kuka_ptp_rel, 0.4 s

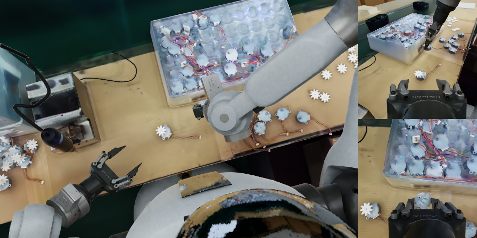R joints -152 -63 73 129 144 21 57, 301 -96 64, 31 3 -95, 9 -100 0, 37. L joints 135 -54 -53 -135 -12 8 43, 201 139 131, 41 -71 -57, -87 -50 0, 64. Camera 97 34 1014, 19 -5 -98, -25 -97 0

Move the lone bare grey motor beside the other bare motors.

R: PTP_REL {A1 6.15, A2 3.09, A3 -8.52, A4 2.08, A5 -11.53, A6 -12.30, A7 -9.31}
R: GRIP(23.2)
L: GRIP(62.6)
